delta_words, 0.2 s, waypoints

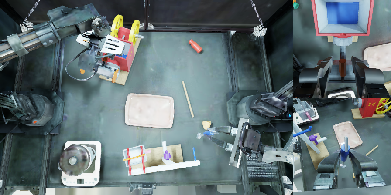R 238 633 21, -81 50 32, 36 -1 93, 15. L -125 640 303, -3 100 -8, 95 0 -30, 33. Camera 850, 4 97 22, 100 -4 0

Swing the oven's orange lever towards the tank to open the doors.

R right 0 close 15 L right 2 up 29 near 1 tipaway 0 open 1
